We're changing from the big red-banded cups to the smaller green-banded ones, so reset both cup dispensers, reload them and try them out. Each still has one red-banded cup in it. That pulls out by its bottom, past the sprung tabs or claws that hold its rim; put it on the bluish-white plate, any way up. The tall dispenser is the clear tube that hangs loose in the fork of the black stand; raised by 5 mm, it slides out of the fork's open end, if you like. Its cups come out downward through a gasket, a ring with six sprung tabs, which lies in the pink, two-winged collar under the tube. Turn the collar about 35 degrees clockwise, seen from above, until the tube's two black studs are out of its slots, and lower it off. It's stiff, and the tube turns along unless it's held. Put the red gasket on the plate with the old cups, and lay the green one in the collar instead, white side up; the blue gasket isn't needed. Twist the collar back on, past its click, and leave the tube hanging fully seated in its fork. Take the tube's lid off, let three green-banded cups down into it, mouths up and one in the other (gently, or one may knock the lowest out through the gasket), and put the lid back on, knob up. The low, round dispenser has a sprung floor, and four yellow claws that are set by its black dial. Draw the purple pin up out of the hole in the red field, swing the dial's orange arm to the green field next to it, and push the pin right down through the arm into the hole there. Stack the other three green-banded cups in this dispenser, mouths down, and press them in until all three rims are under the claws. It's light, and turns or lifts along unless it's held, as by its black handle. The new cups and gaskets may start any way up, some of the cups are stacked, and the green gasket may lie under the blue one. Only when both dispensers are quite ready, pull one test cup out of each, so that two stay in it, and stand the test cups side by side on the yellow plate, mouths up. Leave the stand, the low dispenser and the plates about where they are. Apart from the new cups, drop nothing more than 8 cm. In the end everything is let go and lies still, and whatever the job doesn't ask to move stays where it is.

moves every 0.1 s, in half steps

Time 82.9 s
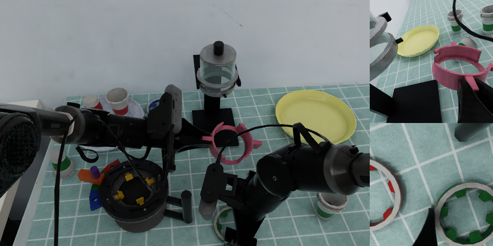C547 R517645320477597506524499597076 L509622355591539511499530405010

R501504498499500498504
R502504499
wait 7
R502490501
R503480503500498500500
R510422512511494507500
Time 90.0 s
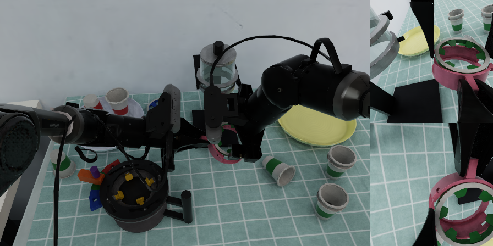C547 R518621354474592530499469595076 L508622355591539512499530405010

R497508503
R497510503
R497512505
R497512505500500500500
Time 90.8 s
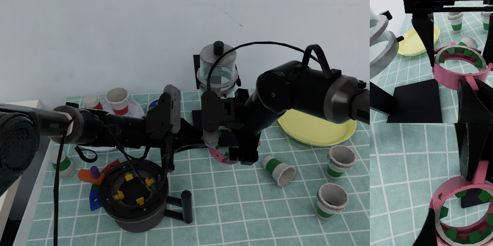C547 R517624355475592529498470595076 L508622355591539511499530405010

R505502503
R505500503
R505500503
R505500503
R505500503
R504500501
R504500501
hold
R502500499500500500514
R500500500500500500514
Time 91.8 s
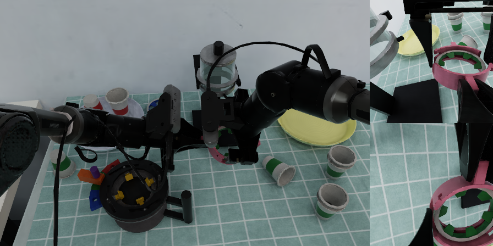C547 R517624355475592529498470595084 L508622355591539511499530405010

R500500500500500500508
hold
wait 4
R505486494501500502500
R509470489503500503500
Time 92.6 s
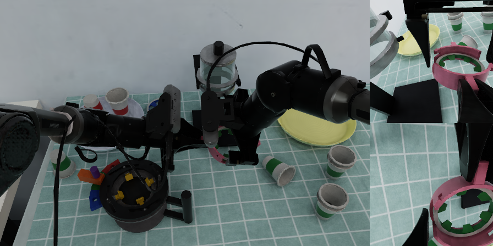C547 R517624355475592529498470595089 L508622355591539511499530405010

R512456486506500505500
R514450485506502505500
R525424492506510519500
R535400498504520532500
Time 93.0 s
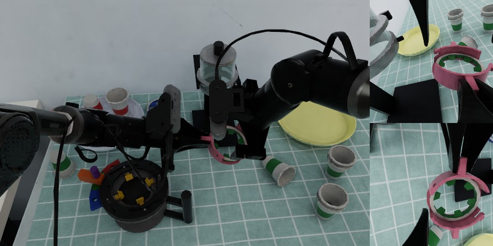C547 R520614353470590532503468595089 L508622355591539511499530405010

R538382515500528548500 L490496509495492497491
R533376532501532558500 L479492519490486495491
R518398553496534568500 L452480542478468488491
R507418571493536573500 L426470565467452481491
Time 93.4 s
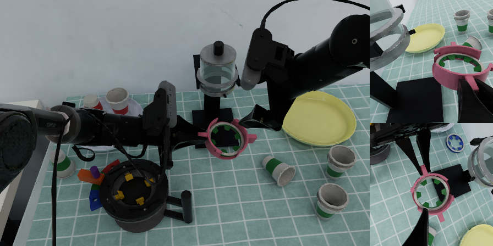C547 R525597359449578537530476592089 L505621358591537517508523403010

R488448591485536580500 L420462579462444478491
R477474608478536584500 L425458584462444478491
R480494577482524558500 L473462575474458485491
R489498539490514530500 L515464569487472491491
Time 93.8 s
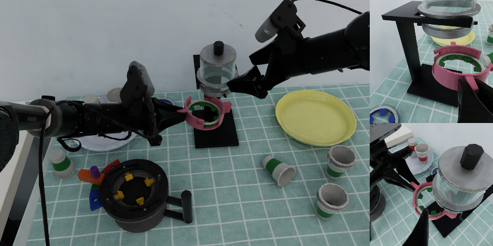C547 R523593373430558541552503585089 L496616371588532535536502407010

R496494514499506511500 L532472551495484497491
R497490505 L537484533498492499491
R497492505 L520500519
R499494502 L504506513
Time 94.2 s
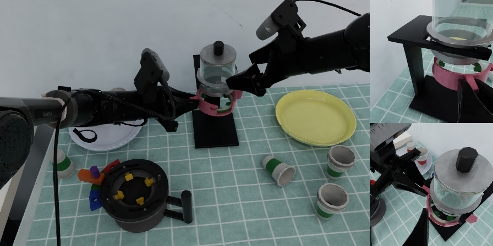C547 R522593374429556542553504584089 L503613374588531536538501408010

R499496502 L495504512
L493502512
L493502512
L493502512
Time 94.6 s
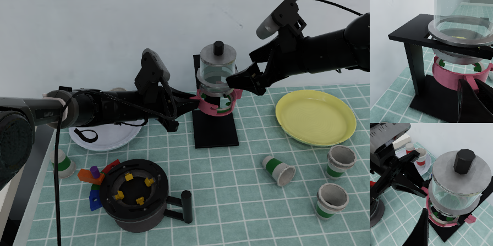C547 R522592375429556543554504584089 L503613375587532537539501408010

L494502508
L495500506
L497500503
hold
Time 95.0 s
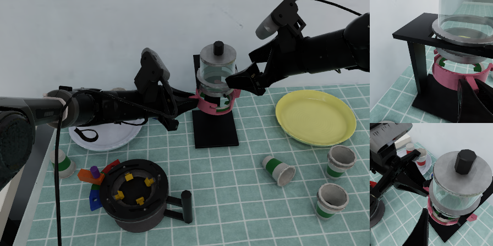C547 R522592374429556543554504584089 L502613376587532538540501408010

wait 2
R477504515502496501500
R454510529507492502500
R443516532507490502500
R444520528504490501500
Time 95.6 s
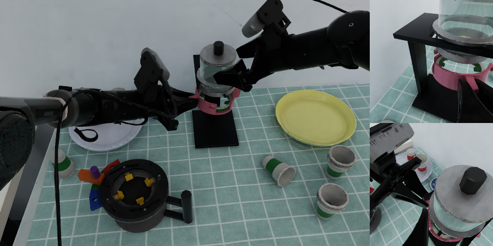C547 R515593379426553542550501586089 L502613376587532538540501408010

R456516522504494501500
R467512516502496501500
R482510510500496500493
R494508506500498500493
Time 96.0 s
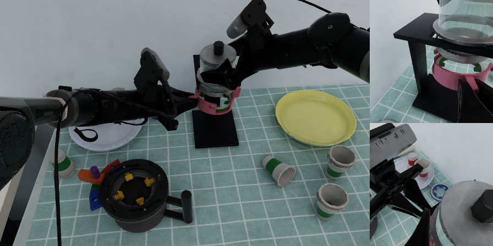C547 R510594382425551542548499588084 L502613376587532538540501408010

R500508500
R501510498
R501510498
R501510498
